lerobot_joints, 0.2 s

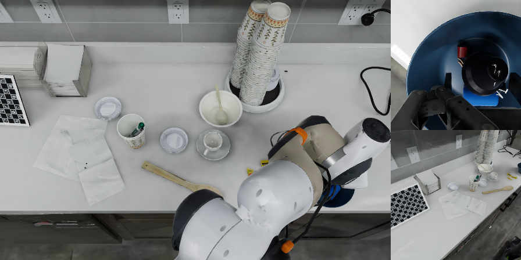R joints -25 34 -26 -94 17 125 78, 466 -491 58, -2 2 -100, 72 -69 -3, 71. Camera 122 -73 1075, 46 -1 -89, 0 -100 1
{"j1.pos": -24.9, "j2.pos": 33.9, "j3.pos": -25.8, "j4.pos": -93.9, "j5.pos": 16.7, "j6.pos": 124.5, "j7.pos": 78.0, "grip.pos": 81}

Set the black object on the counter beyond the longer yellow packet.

{"j1.pos": -25.5, "j2.pos": 36.1, "j3.pos": -25.3, "j4.pos": -93.3, "j5.pos": 17.7, "j6.pos": 127.1, "j7.pos": 77.4, "grip.pos": 82}
